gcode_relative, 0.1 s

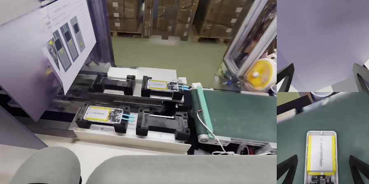R 371 -585 251, 53 -36 -77, -55 -84 1, 80. L 162 463 503, 91 25 -32, -34 3 -94, 89. Base. Camera 62 59 676, 69 -1 -72, 0 -100 1

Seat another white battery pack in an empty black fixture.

T1 G91 G1 X1.9 Y0.4 Z-7.8 A-0.2 B-0.4 C0.1 S79.7
